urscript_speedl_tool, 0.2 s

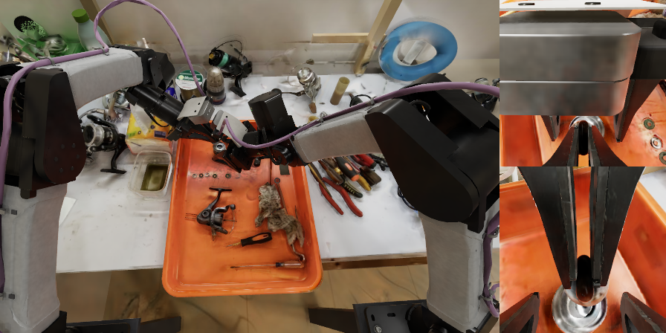R -57 545 341, -77 60 24, 30 0 95, 55. L -78 503 350, 78 59 -22, -28 1 -96, 6. Camera 567, 2 88 47, 100 -3 0

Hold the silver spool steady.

speedl(in_tool([0.001, 0.001, 0.001, 0.00, 0.00, 0.00]), a=5) # right
rq_move(99) # right
speedl(in_tool([-0.002, 0.001, -0.002, 0.00, 0.00, 0.00]), a=5) # left
rq_move(249) # left
